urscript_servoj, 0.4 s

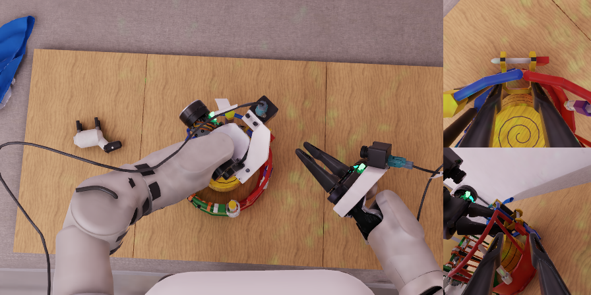R joints -17 -31 36 20 73 34 -2, 303 -111 112, 71 71 -3, 48 -51 -72, 26. L joints -77 11 -105 28 -88 12 29, 329 -24 99, 34 -39 -85, -75 -66 0, 29. Camera 141 26 1058, 18 0 -98, -3 -100 0
servoj([-0.3020, -0.5371, 0.6341, 0.3481, 1.2783, 0.5859, -0.0423]) # right
rq_move(96) # right
servoj([-1.3436, 0.1861, -1.8389, 0.4851, -1.5350, 0.2014, 0.5061]) # left
rq_move(81) # left

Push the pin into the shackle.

rq_move(101) # right
servoj([-1.3022, 0.1519, -1.8534, 0.5601, -1.5203, 0.1660, 0.4753]) # left
rq_move(3) # left
